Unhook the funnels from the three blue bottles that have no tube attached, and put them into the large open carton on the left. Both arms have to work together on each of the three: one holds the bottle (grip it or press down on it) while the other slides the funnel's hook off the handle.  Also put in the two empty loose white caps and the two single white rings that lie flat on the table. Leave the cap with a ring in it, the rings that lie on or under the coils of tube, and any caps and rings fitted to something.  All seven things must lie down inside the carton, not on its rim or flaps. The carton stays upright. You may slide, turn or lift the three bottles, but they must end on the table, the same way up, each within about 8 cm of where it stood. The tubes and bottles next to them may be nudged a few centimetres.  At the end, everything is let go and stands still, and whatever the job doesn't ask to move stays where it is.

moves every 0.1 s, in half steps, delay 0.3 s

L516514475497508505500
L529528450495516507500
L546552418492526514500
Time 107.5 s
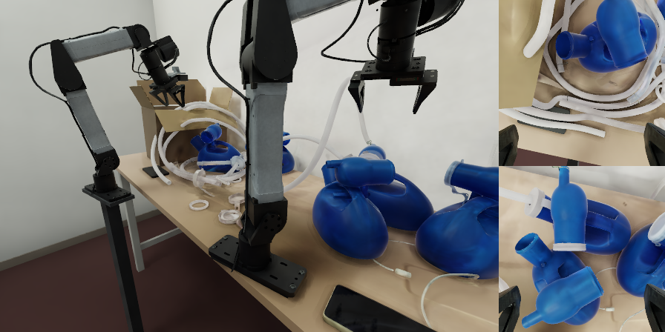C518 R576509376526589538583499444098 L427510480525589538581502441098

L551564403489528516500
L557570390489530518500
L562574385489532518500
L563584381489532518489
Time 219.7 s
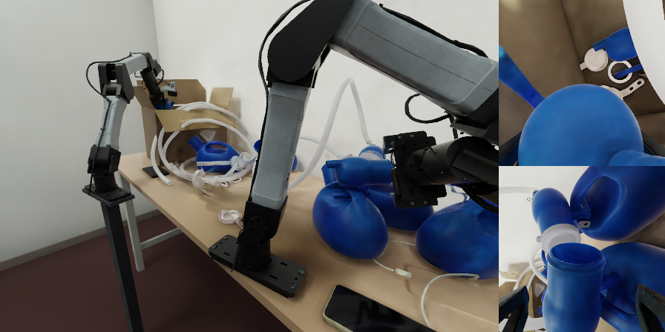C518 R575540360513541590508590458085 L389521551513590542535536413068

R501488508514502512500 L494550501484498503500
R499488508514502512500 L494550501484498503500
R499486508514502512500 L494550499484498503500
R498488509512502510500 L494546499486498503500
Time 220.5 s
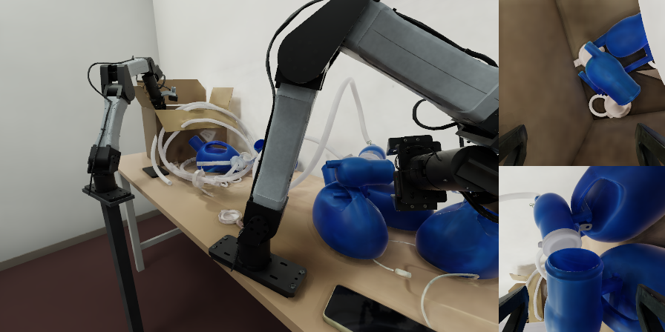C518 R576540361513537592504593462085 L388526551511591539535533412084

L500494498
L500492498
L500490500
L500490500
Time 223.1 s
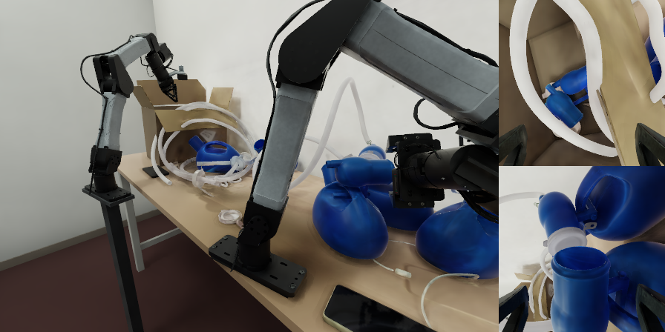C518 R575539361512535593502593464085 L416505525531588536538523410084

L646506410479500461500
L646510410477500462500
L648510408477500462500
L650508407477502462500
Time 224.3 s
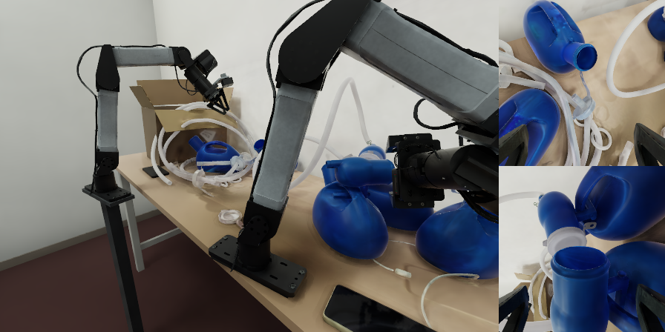C518 R575539361512536593502593464085 L481516474568574498523475406081

L647532396470506461500
L643534394470506461500
L641530393470506459500
L639528393470506457500
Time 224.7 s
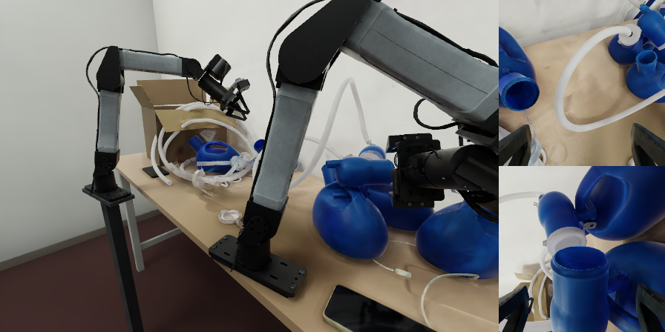C518 R575539361512536593502593464085 L501520456578561486513461409078

L635530394470506457500
L629536395469506455500
L625538398469506455500
L619530405471504454500
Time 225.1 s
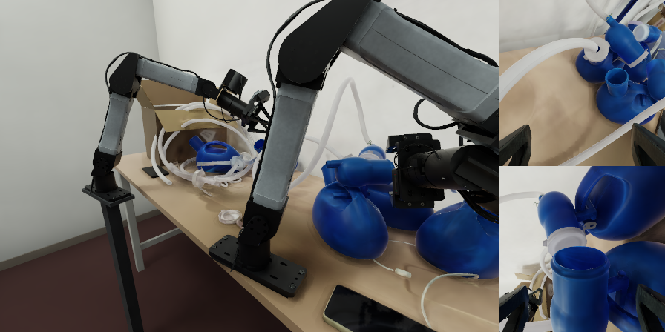C518 R575539361512536593502593464085 L524529436586544473501447415078

L614514412471502452500
L598500425475502454500
L586498435478500459500
L564500452482500467500
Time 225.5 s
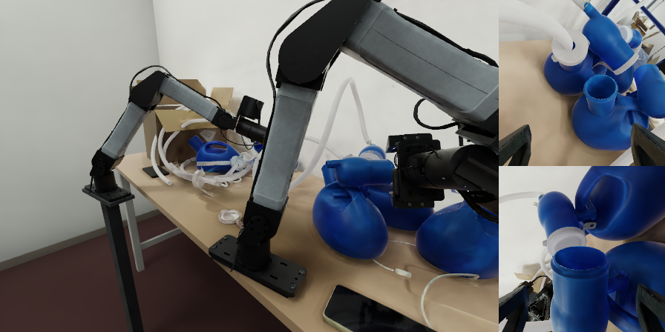C518 R575539361512536593502593464085 L539543421588531465491437423078

L552504462485498474500
L536504473490498481500
L525504479493500485500
L514502487496500489500
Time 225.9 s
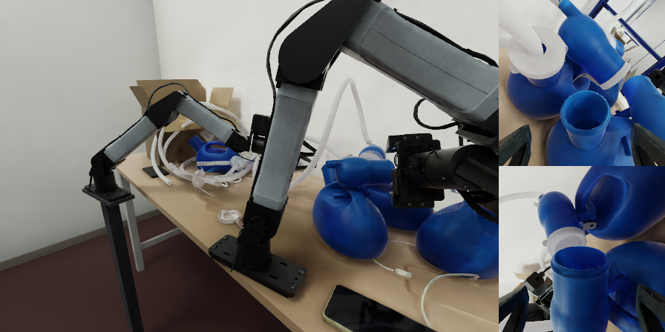C518 R575539361512536593502593464085 L552547410591514460480432430078

L508500490496498491500
L505500493497498492500
L505502493497498494500
L505502493499498494500
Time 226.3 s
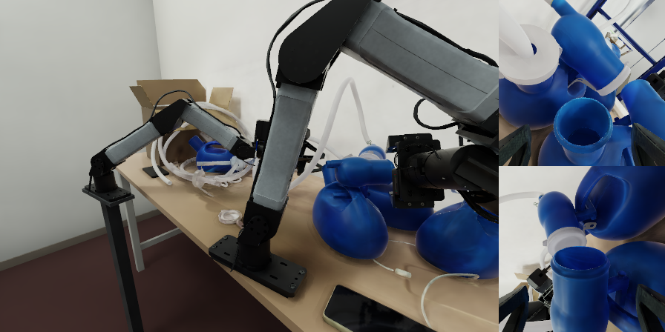C518 R575539361512536593502593464085 L556548408591510460477431431078

L505502493499498494500
L505504493
L503504495
hold
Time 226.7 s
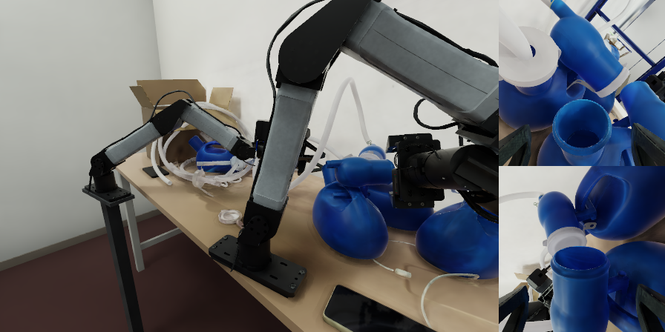C518 R575539361512536593502593464085 L556548408591508460476431432078

hold
L500496502
hold
hold
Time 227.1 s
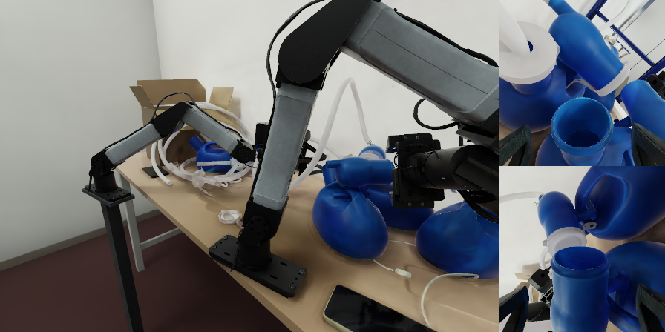C518 R575539361512536593502593464085 L556549407592507460475431432078

hold
L510508498500496502490
L519518494501490504490
L526524485499492506494
L524538475500496510500
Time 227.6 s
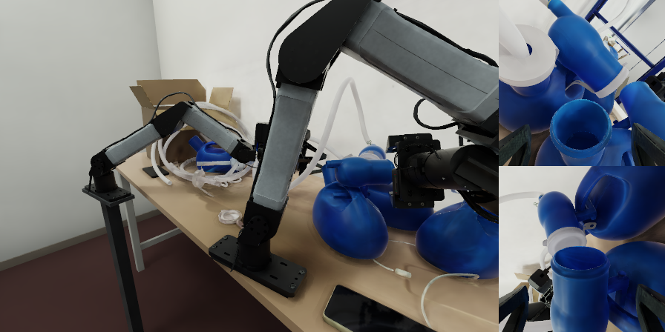C518 R575539361512536593502593464085 L556548407592506461475431432076

L523542471500500512500
L522540476500500512500
L519536482500500510500
L516532485502500510500
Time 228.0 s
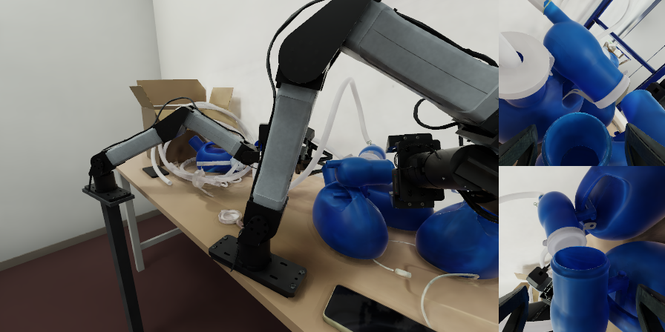C518 R575539361512536593502593464085 L561548404593504463476432431068

R510508521500502498500 L512530486501500508500
R522516541499504494500 L510528486501500508500
R522518553499502494500 L506524489501500506500
R524506551500504488500 L504518489
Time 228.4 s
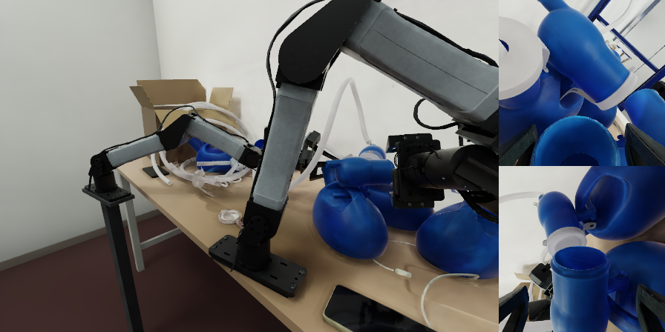C518 R575540361512536593502593464085 L564550402593504463476432431068

R523494538502506487500 L503516493501500506460
R518492533504506487500 L501516496501500506460
R515488526504504489500 L499518496501500506460
R510486521504502489500 L499518496501502506460
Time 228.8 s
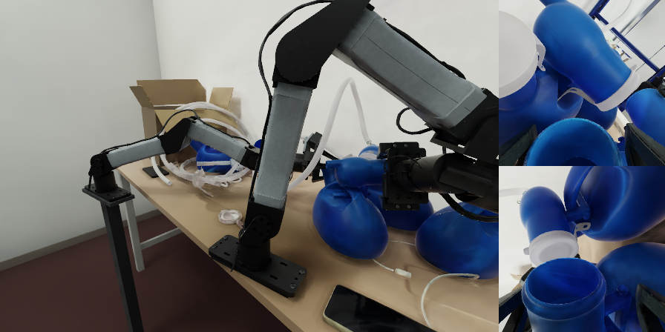C518 R575545369509538592499593462085 L565550400593504463476432431060

R507482515504500489500 L499518496501502506460
R502480512504498489500 L499518496
R501478508504498489460 L499516496
R503478506504500487460 L499516496
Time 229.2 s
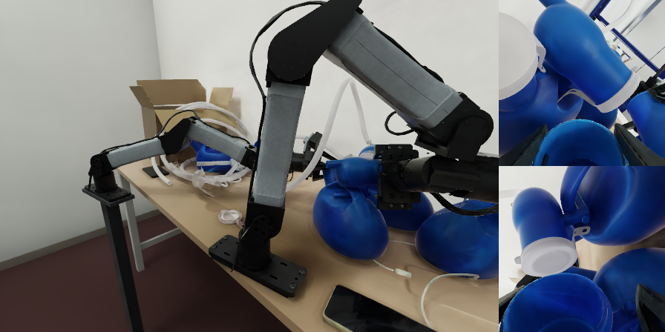C518 R576547373510538592498593462085 L565550400593504463476432431051

R503482504502500487460 L499516496
R504498497494500491460 L500514500
R502498498494500489460 L500514500
R502498498494500491460 L500514500
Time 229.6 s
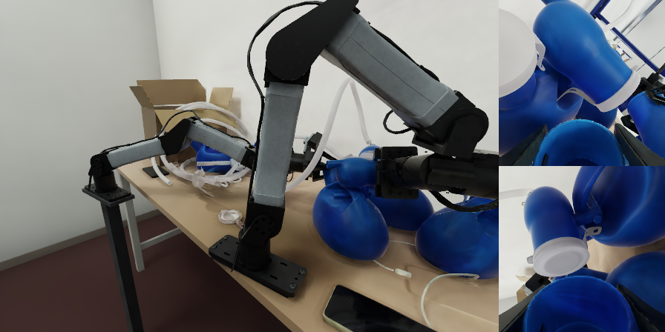C518 R576545375510534594499594466054 L565551400593505463476431432051

R502498498494498491490 L500514500
R504498497496498491490 L500512498
R504498497496498491490 L500512498
R504498497496498491490 L500512498
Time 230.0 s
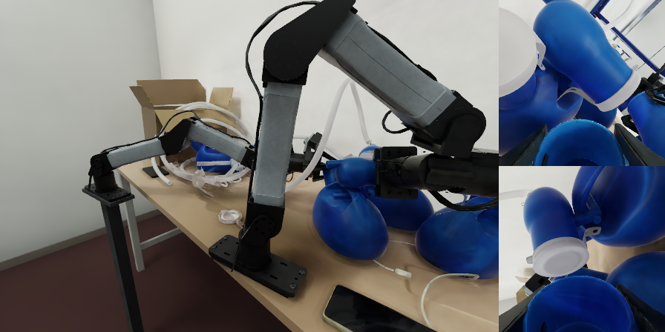C518 R576545375510534593498594466053 L565551400593505463476431432051

R504498497497498492490 L500512498
R502496498497498492490 L500510498
R502496498497498492490 L500510500
R504496497499498492490 L500510500
R504496499499498492490 L500510500
R504496499499498494490 L500510500
R504496499 L500510502
R502496500 L500508502
L501508504
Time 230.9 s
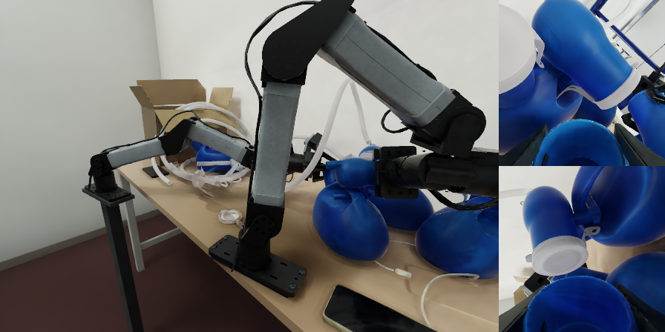C518 R576545375511535593500594465053 L565551399592505462476431432051

L501510504
L501508504
L501508504
L501506504
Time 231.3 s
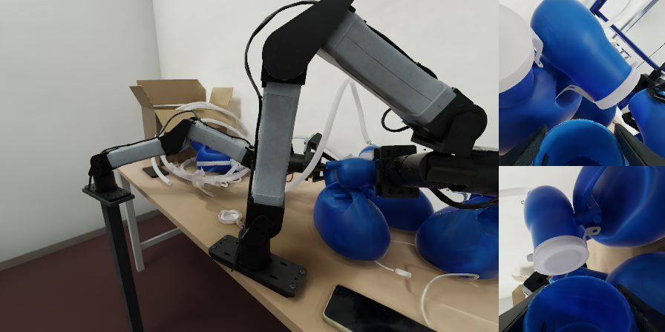C518 R576544374510535593501593464053 L565551399592505462475431432051

L501506504
L501506504
L501506504
L501506504
L501506504
L501506504
L501506504
L501506504
R516502497500506500490 L498504500
R529504493500510500490 L496500499500500500490
R545506488500516500490
R558508481500520500490 L496502499
R563510478500520500490 L493502497
R568512471500520498490 L493500495500508500490
R570510471500518498490 L492500489500512500490
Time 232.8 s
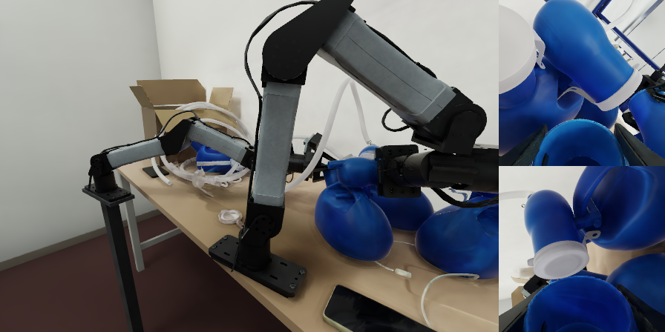C518 R577544375512536593501593464053 L566551399593505465478431431051

R568514471500514502490 L490500492500512500490
R553520480507510517490 L490502490500512500490
R544522486511508524490 L490502490500512500490
R538514487511508526490 L490502490498512500490
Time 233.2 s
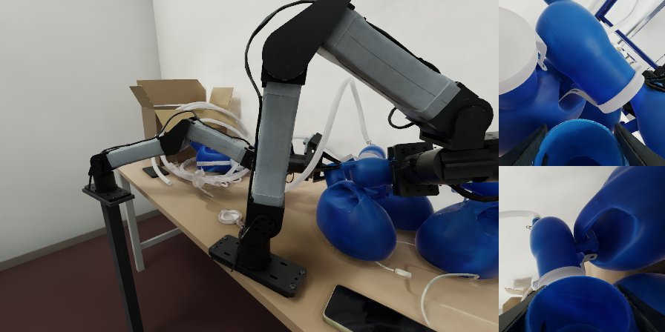C518 R586543372520537591507592461053 L566551399594505467479432430051

R530506488513508528490 L492504489498512500490
R521492492514508530490 L492504489498512500490
R509482496516508534490 L492504489498512500490
R504474497518506531490 L492504489498512500490
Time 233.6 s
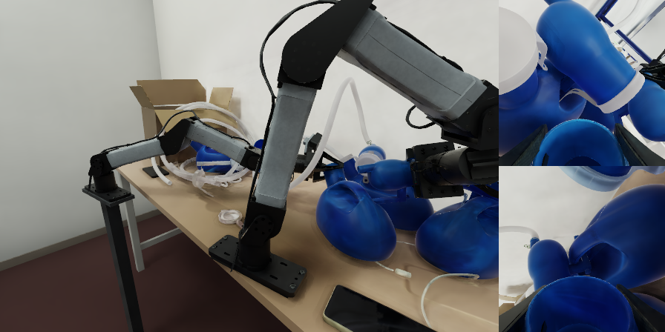C518 R595543369522539589510590458053 L566551399594505467480432430051

R502470500518506529490 L492504489498512500490
R496486501518506531490 L492504489498512500490
R492502501518508533490 L492504489498512500490
R488514502519508535490 L492504489498512500490
